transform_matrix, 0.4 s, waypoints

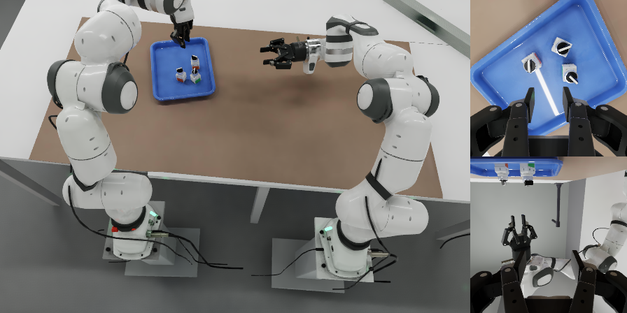R 607 -41 176, -25 97 0, -97 -25 0, 60. L 641 274 184, 0 0 -100, -94 33 0, 36. Camera -283 16 1114, 43 2 -90, 8 -100 2
right matrix: -0.002 -0.969 -0.246 0.607 -0.001 -0.246 0.969 -0.041 -1.000 0.002 0.000 0.176; gripper: 0.060
left matrix: -0.333 -0.943 0.004 0.641 -0.943 0.333 -0.002 0.274 0.001 -0.005 -1.000 0.184; gripper: 0.036

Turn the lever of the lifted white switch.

right matrix: -0.001 -0.969 -0.247 0.607 -0.005 -0.247 0.969 -0.040 -1.000 0.002 -0.004 0.176
left matrix: -0.336 -0.942 0.003 0.641 -0.942 0.336 0.005 0.273 -0.006 -0.001 -1.000 0.183
